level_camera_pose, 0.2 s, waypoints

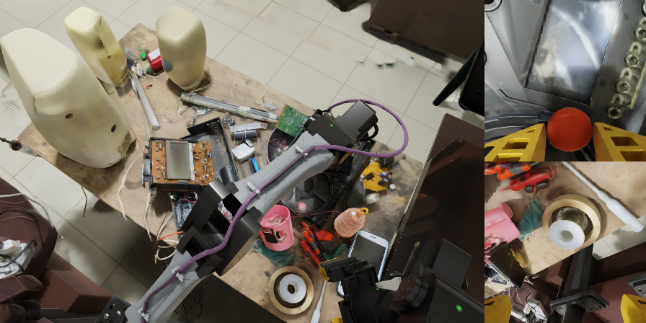R 156 589 19, -33 93 17, 20 25 -95, 71. L 207 694 320, 23 94 25, 95 -16 -28, 29. Camera 757, 0 90 43, 100 0 0
R539647255467593517520525405071 L552673330523594525595484472029

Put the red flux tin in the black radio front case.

R539647255467593517520525405072 L553673331525593527594484470000
